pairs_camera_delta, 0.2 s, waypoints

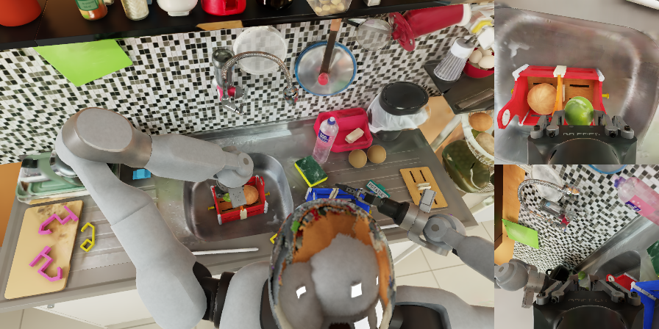R 275 63 937, -83 -39 39, 37 13 92, 16. L -64 106 1096, -8 32 94, -95 26 -17, 46. Camera 1127, 0 -55 -84

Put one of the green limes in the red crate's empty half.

R: position x=+1 y=+1 z=+0 rotation rx=-0.2 ry=-0.4 rz=+0.1 grip=+1 | L: position x=-2 y=+48 z=+68 rotation rx=+0.1 ry=+0.1 rz=-0.1 grip=-14
